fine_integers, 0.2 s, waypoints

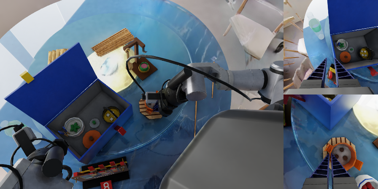R 333 -241 48, 36 34 -87, 71 -70 1, 8. L 468 157 198, 59 -7 -81, -12 -99 0, 27. Camera 161 37 825, 31 -34 -89, -74 -67 0
33300,-24106,4788,-26478,-11092,-7065,825,46789,15658,19815,29462,-1829,9607,2738

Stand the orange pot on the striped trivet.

33314,-24085,4795,-26484,-11113,-7042,2228,46222,9234,18465,29476,-1420,9877,2805
